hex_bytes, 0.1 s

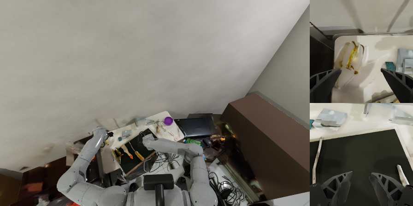R -96 1089 545, -23 87 44, 89 0 46, 37. L -442 1049 573, -16 90 40, 93 0 38, 73. Camera 1169, 0 72 69, 100 0 0

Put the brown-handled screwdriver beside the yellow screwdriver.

8849038717AE80F8A584E80080080080080080011A
